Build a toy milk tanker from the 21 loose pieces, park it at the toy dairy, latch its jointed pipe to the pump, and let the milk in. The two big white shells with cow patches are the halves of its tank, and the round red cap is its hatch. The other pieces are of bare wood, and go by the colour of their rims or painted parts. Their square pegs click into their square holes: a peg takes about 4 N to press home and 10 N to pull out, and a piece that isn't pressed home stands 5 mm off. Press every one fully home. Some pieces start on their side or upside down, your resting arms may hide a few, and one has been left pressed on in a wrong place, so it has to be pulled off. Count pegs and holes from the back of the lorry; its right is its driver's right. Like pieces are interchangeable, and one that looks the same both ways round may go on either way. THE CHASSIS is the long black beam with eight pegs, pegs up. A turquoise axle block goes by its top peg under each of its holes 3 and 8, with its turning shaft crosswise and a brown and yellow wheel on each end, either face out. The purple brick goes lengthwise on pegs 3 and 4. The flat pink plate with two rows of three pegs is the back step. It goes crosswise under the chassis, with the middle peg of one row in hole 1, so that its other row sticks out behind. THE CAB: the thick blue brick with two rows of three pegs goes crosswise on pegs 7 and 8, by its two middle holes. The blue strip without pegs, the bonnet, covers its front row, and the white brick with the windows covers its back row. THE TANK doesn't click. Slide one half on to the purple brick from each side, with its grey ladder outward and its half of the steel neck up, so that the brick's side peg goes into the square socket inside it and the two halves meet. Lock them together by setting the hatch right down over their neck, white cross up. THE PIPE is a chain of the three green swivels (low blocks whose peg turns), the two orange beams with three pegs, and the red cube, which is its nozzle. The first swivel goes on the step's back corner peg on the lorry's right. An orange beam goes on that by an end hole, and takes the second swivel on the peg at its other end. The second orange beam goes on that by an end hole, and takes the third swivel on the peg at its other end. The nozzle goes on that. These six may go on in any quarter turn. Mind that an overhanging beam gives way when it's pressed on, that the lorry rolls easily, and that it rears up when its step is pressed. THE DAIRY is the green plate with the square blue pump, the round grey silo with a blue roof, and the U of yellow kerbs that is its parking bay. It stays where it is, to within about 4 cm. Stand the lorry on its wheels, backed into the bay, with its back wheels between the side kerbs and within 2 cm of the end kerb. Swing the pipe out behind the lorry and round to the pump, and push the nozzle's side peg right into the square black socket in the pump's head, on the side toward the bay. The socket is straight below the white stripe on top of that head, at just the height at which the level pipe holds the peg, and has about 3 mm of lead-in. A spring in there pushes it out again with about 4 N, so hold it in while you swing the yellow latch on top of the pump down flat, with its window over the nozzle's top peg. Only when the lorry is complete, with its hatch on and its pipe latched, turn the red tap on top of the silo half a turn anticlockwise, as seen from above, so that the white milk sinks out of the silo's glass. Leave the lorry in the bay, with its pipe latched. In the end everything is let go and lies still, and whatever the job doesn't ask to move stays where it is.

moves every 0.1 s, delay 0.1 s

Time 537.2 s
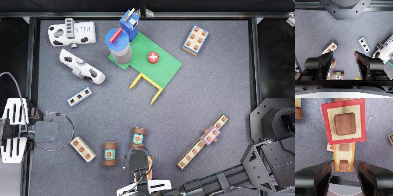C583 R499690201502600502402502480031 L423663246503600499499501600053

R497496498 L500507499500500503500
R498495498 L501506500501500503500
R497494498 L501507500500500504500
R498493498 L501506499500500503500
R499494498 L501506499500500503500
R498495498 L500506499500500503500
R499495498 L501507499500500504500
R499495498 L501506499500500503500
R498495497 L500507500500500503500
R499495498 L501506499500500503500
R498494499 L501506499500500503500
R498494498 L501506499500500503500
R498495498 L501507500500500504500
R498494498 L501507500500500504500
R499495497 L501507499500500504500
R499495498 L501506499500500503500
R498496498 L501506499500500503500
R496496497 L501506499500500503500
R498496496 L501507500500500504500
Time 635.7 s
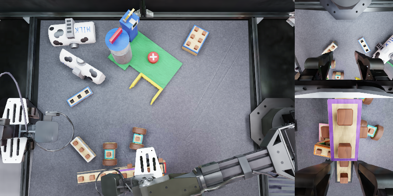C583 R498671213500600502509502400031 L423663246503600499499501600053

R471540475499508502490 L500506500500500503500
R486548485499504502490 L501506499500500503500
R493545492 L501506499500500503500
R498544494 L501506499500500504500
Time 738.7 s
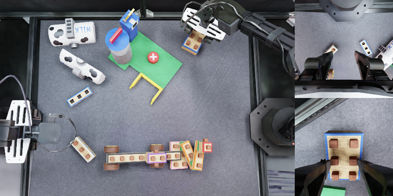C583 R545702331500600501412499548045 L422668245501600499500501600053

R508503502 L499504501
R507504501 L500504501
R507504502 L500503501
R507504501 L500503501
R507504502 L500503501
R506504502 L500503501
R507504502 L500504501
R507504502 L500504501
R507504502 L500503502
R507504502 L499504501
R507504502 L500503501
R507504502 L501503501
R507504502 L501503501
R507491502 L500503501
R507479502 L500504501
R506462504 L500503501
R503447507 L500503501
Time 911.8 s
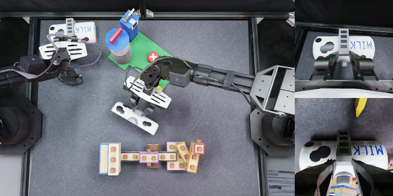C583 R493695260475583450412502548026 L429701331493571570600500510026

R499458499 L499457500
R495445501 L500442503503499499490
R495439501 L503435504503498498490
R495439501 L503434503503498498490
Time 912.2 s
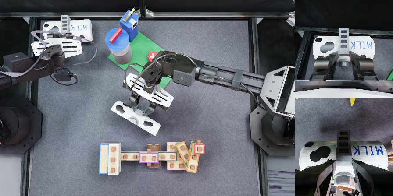C583 R493680260476583450412503548026 L427688330492572569600502510026

R496438499500499503490 L504432503503499497490
R497438499501498503490 L504432502503500497490
R504443488505483504490 L503432502503499498490
R511448479510469505490 L503431503503499498490
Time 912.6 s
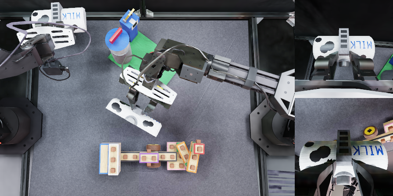C583 R494661260477584451410501543026 L427668331491572569599502511026

R518464465514455507490 L503432500501499498490
R522478457516447507490 L506431498500500497490
R524489457515444506490 L518437484493497492490
R525493460514444505490 L531442470486495488490
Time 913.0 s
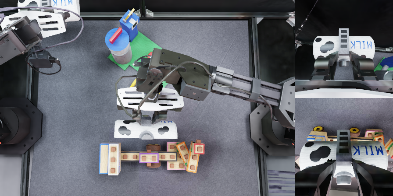C583 R502651247498592460402490482026 L429648330491575566599500513026

R524497463513444505490 L547456455478495485490
R525500463512444504490 L553468447473496485490
R525500464511443502490 L556476442470496486490
R526499465511443501490 L555480439469497488490
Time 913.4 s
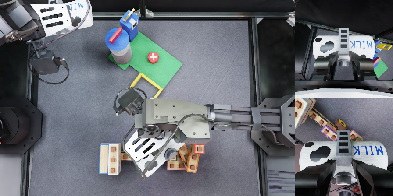C583 R512651234516597480439494421026 L446638313501592539597489523026

R526498466510443500490 L554484437469500490490
R526496466509443499490 L554485436469502491490
R528496467510444497490 L552488433468504492490
R529497468510443495490 L550489431468506493490
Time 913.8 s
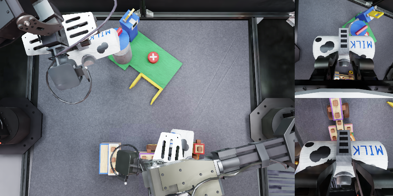C583 R521651222522597506507505400026 L465635292511599502595489530026

R529498468510443493490 L548491429468509495490
R528498469511444492490 L545492428468511497490
R528498468512445490490 L543494426468515498490
R529498468513445489490 L541496425468518499490
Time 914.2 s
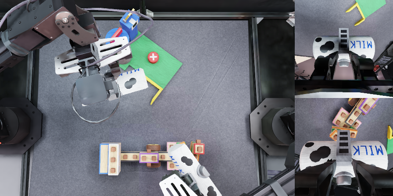C583 R532651210517593533572511432026 L482635269512592462597497524026

R528497469513447489490 L538504427470519500490
R527498470514449488490 L536508429471521499490
R521499477511462491490 L529530448480516499490
R516500483509473493490 L524546467489510498490
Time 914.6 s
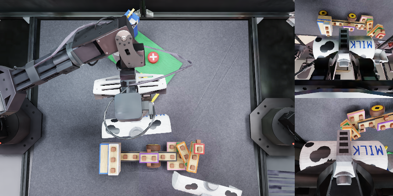C583 R542650200502585553599504489026 L495643248500574432600504504026

R508500492505486496490 L518555484495505497490
R502500498503495499490 L515557491498503498490
L508542493
L503530493
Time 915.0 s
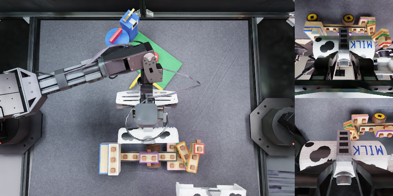C583 R543650198499583556600502500026 L501665245499571430600503502026

R502501498 L500511493
R502501499 L499498493499502498490
R502501498 L499492493499502498490
R502501498 L499491493499502497490
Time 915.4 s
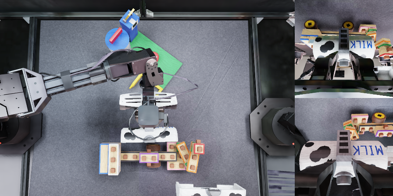C583 R543650199498583556600502500026 L501670245499571430600504502026

R502501498 L499490494499502497490
L499489493499502497490
R501501498 L499489494499502497490
R501501498 L499487493499503497490
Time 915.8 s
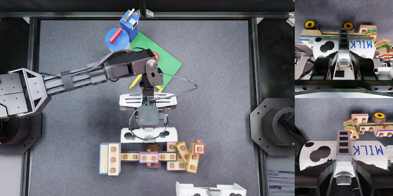C583 R543650198498583556600502500026 L501671245499571430600504503026

R501500498 L500486494499503497490
L499487493499502498490
L500486494499502497490
L501486493499502497490
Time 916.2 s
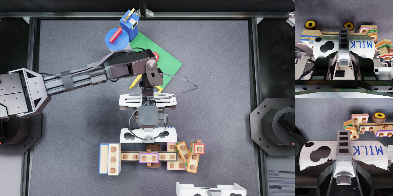C583 R543650198498583556600502500026 L501671245498571430600504502026

L500487493499502497490
R500501498 L501487494499502497490
L501487494499502497490
L501487494500502497490
L501486493499502497490
L500487494499502497490
L501492490499502496490
L501498487499502497490
L500497487499502497490
L500496485498502497490
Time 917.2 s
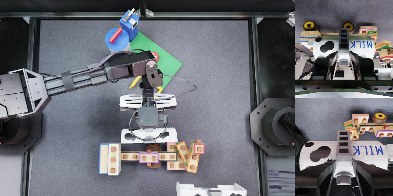C583 R543650198498582557600502500026 L501673244499571430600504503026

L500497486498502497490
L500496486498502497490
L500494487498502497490
L500494487498502497490
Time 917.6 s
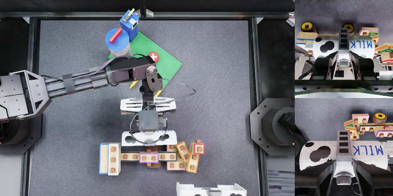C583 R543650198498582557600502500026 L501676242499571429600504503026

L501495488498502497490
L500494487499503497490
L500495488499503498490
L499493488498503498490
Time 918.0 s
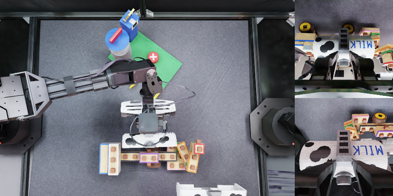C583 R543650198498582557600502500026 L502678240500570429600504503026

L500491491498502497490
L500490492499502498490
L500489493499502497490
L499489493499502498490
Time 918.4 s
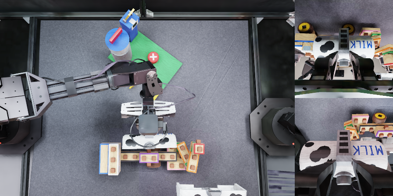C583 R543650198498582557600502500026 L502679240500570429600504503026

L500488492499502497490
L499488493499502497490
L499488492499502498490
L500488493499503498490
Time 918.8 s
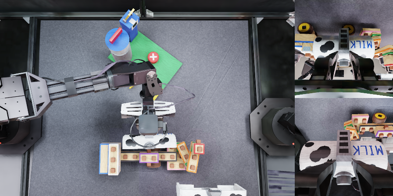C583 R543650198498582557600502500026 L502679240500570429600504503026

L500487494499502497490
L501487492499502497490
L501487494499502497490
L500487493499502497490
L501487493499502497490
L500486492499503497490
L500486493499502497490
L500487489499503496490
L500488487500504495490
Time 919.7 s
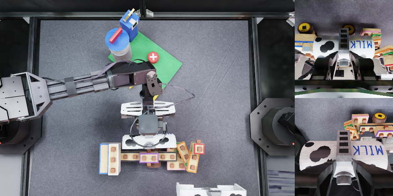C583 R543650198498582557600502500026 L501680240500570429600504503026

L500488486500504495490
L499486484500504495490
L499485485500503495490
L499484485500503495490
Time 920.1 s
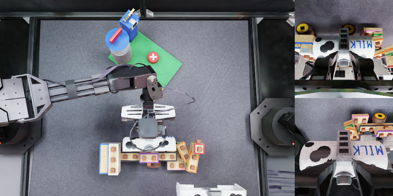C583 R543650198498582557600502500026 L502681237499570429600502502026

L499483487500503496490
L499483487499503496490
L499483489499503496490
L500481492500502496490
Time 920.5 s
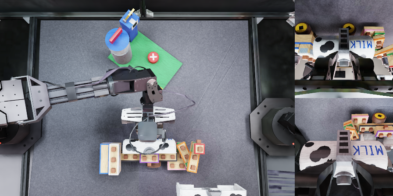C583 R543650198498582557600502500026 L502681236500571429600502501026

L499482492500502496490
L499481492500502496490
L500482492500502496490
L499482492499503496490
L499482492499502496490
L499481492499502496490
L500482492500503496490
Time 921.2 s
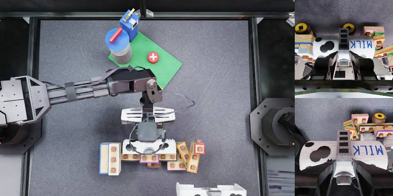C583 R543650198498582557600502500026 L502681236500571429600502501026

L499482492500503496490
L499482492500503496490
L500481493500503496490
L500482492499502496490
L500482493500503496490
L499482493500502496490
L500483493500502497490
L499482493499502497490
L499482492500503496490
L500481492500503496490
L500481493500502496490
L500481492500503496490
L500480492500503496490
L499481492500503496490
L500481492500503496490
L500481493500502496490
L500482492500502496490
L500481493499503496490
L500481493499502496490
L500482492500503496490
L500480492500503496490
L500482493500502496490
L501481493500502496490
L500482493500502496490
L501482493500502496490
L500481492500502496490
L500482493500502496490
L500482492500502496490
L501481493500502496490
L501480493500502496490
L501479492499502496490
L501477491500502496490
L502476489500503496490
L502477490499502496490
L502478491500503495490
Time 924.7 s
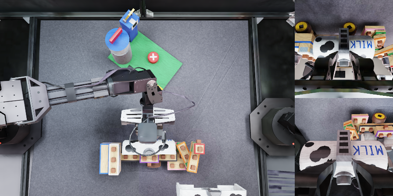C583 R543650198498582557600502500026 L501681235499571429600503501026

L502478493499502495490
L501479493499502496490
L501479494500502495490
L502479494499502495490
L502478494499502495490
L502479493500502495490
L502479493499502495490
L502478494499502495490
L501479494500502496490
L502479494499502495490
L502478494499502495490
L502479494499502495490
L503478494500501495490
L502480494499501496490
L502479494499502495490
L502478493499502495490
L502478493499502495490
L502478494499501495490
L502478493499502495490
L502479493499502495490
L502479493499502495490
L502479494500502495490
L502479493500502495490
L502478493499502495490
L502479494499502495490
L502479493499502496490
L500500500500500500490
L500500500
L500497498
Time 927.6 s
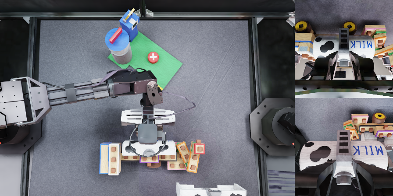C583 R543650198498582557600502500026 L501681235499571429600503501026

L499494498
L499495498
L499494498
L499494497
L499495498
L499492497
L500490496
L500490496
L501488496
L501487496
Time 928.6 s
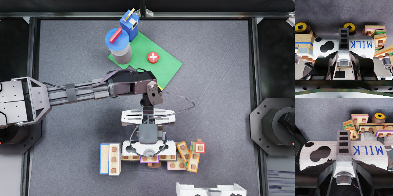C583 R543650198498582557600502500026 L501681235499571429600503501026

L501488497
L501489496
L501489497
L502490497
L501490496
L501490497
L502490496
L501490496
L501491496
L501489495
L501489497
L501490496
L501490497
L501490496
L502488495
L503486495
L503485495
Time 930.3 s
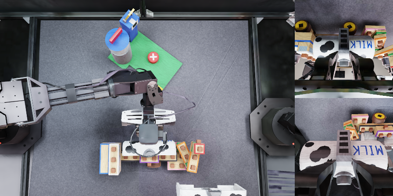C583 R543650198498582557600502500026 L502681234498571429600504502026

L503487497
L503488495
L502488495499502498490
L502488495499502498490
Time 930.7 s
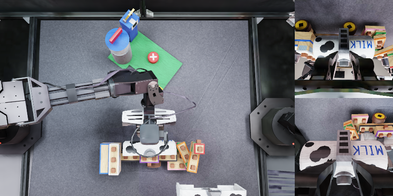C583 R543650198498582557600502500026 L502681235498571430600505502026

L502486494499502497490
L502488495499502498490
L502487495499501497490
L502487495499502497490
L502488495
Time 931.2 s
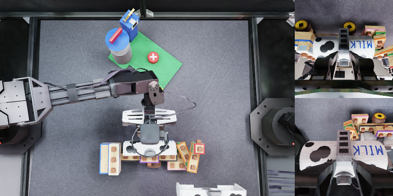C583 R543650198498582557600502500026 L502681235498571429600505502026

L501486495499502497490
L501487496
L502486495499501497490
L502488496
L501488495
L502488494499502498490
L501488495
L502488495
L502487494500502497490
L501488494499502497490
L501487494499502497490
L501487493
L502486493
L502484492499501497490
L502484492499501497490
L502484492500501497490
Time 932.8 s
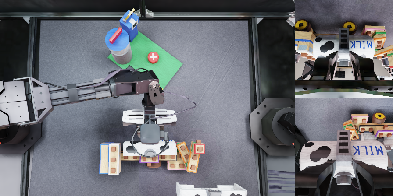C583 R543650198498582557600502500026 L502681234498571429600505502026

L501485489499502497490
L501485488499502497490
L501485488499502497490
L501485488500502497490
L501483489500502497490
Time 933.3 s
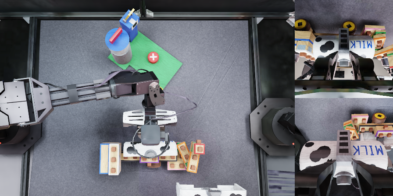C583 R543650198498582557600502500026 L502681233498571429600505502026

L500484491499502497490
L501484493499502497490
L501483492499502496490
L501484492499502497490
L501483492499502496490
L501485493500502496490
L500484492499502497490
L501484493499502497490
L500484494499502497490
L501484493499502497490
L500484491499503497490
L501485491499503497490
L501484493499502497490
L501484493499502496490
L501485492499502497490
L501484493499502497490
L501485492499502497490
L501485493499502497490
L501485492500502497490
L501484492500502496490
L501484493499502497490
L501485492499502497490
L501484493499502497490
L500484497499502497490
L500485501499502497490
L501485506499502497490
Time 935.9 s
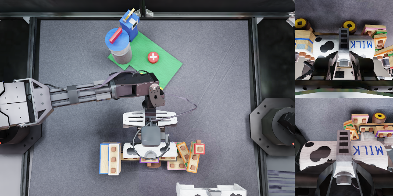C583 R543650198498582557600502500026 L502681233497571429600506502026

L502484508500502496490
L503485506500502496490
L503486505499501496490
L503486504499502496490
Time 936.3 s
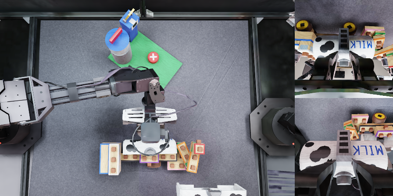C583 R543650198498582557600502500026 L502680236497571430600506502026

L502486504499502497490
L503486500499501497490
L502486496500501497490
L502485492500502496490
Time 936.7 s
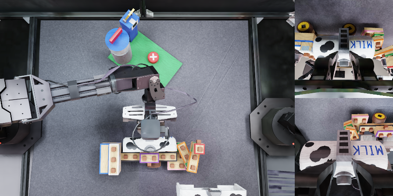C583 R543650198498582557600502500026 L502680237497571429600506502026

L502484491499502496490
L502484491499502496490
L501484491499501497490
L501485491499501497490
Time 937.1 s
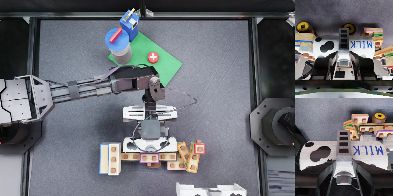C583 R543650198498582557600502500026 L502680237498571430600505502026

L501484493499502497490
L500484492499502497490
L500484492499502497490
L501483492499502496490
L501484492499502497490
L500485493499502497490
L500483492499502497490
L501484492499502497490
L500484493499502497490
L501484493499502497490
L499484491499502495490
L499483490499503493490
L498481488499503492490
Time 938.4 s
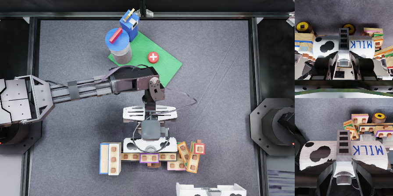C583 R543650198498582557600502500026 L502681237498571430600504502026

L498481487499503493490
L499481488499503495490
L500480489499503495490
L500480491499503495490
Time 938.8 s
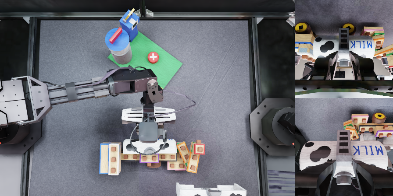C583 R543650198498582557600502500026 L502681236499571430600502501026

L500479492499502495490
L500479492499502496490
L499479492499502496490
L500479493499502495490
L500479492499502495490
L500480492499502496490
L500480493500502496490
L499480492499502496490
L500480493499502496490
L501479493499502495490
L501479493499502495490
L500480492499502496490
L500479492499502496490
L500480493499502496490
L499480492499502496490
L500480492499502496490
L500500500500500500490
L500500500
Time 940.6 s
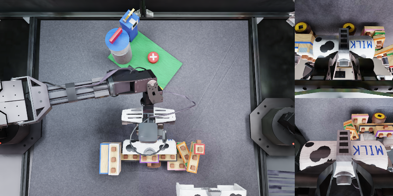C583 R543650198498582557600502500026 L502681235499571429600502501026

L499498499
L500496499
L499496499
L499495497
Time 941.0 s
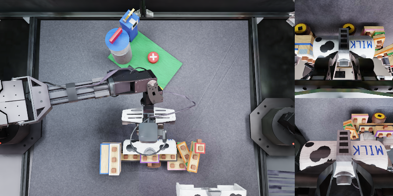C583 R543650198498582557600502500026 L502682235499571429600502501026

L498494497
L499491498
L499488498
L499486497
L499484498
L499482498
L500483498
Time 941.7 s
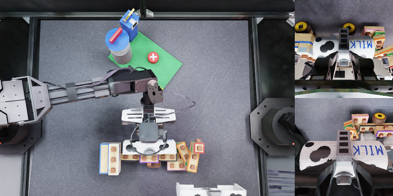C583 R543650198498582557600502500026 L502681235499571429600504502026

L501484498
L501486499
L502485498500501497490
L501485498500501497490
